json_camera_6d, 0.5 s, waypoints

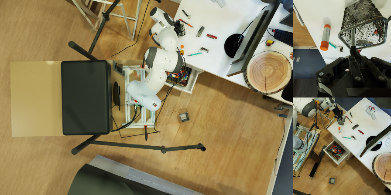R 267 -505 1832, 65 21 73, 30 -96 1, 10. Camera 1982, -2 0 -100
{"arm": {"position": [0.267, -0.505, 1.832], "rotation": [-0.697, -0.206, 0.687, 0.296, -0.955, 0.013], "gripper": 0.010}}

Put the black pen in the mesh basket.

{"arm": {"position": [0.268, -0.510, 1.851], "rotation": [-0.712, -0.214, 0.669, 0.288, -0.958, 0.001], "gripper": 0.026}}
